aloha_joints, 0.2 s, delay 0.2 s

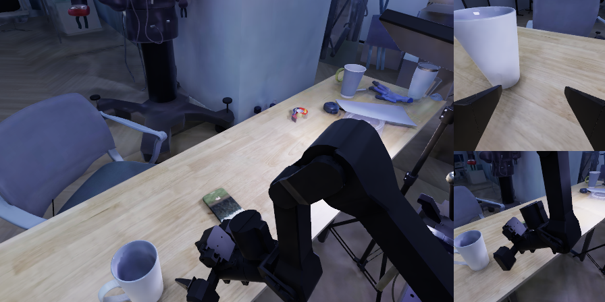R joints 5 142 39 74 -18 -7, 426 88 58, 80 37 -46, 40 -92 -4, 86. Camera 165 248 595, 54 -56 -62, -72 -70 0
[0.083, 2.478, 0.673, 1.299, -0.309, -0.119, 1.00]

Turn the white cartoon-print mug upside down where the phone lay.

[0.159, 2.527, 0.605, 1.515, -0.397, -0.159, 1.00]
